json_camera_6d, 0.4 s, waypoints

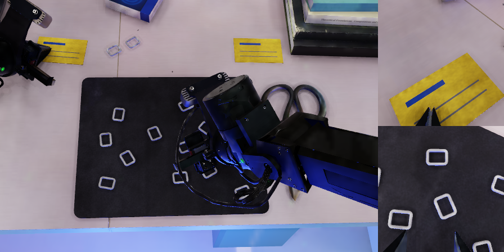R 35 21 744, -29 -4 96, 88 -41 25, 39. L -258 -134 834, 43 -26 87, 80 56 -23, 0. Camera 703, 5 -46 -89
{"right": {"position": [0.035, 0.021, 0.744], "rotation": [-0.377, -0.913, -0.155, 0.880, -0.406, 0.249], "gripper": 0.039}, "left": {"position": [-0.258, -0.134, 0.834], "rotation": [0.424, -0.790, -0.443, 0.797, 0.558, -0.231], "gripper": 0.000}}

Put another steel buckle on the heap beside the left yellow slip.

{"right": {"position": [0.061, 0.053, 0.722], "rotation": [-0.330, -0.928, -0.171, 0.902, -0.363, 0.234], "gripper": 0.041}, "left": {"position": [-0.260, -0.126, 0.839], "rotation": [0.428, -0.806, -0.408, 0.804, 0.546, -0.235], "gripper": 0.000}}
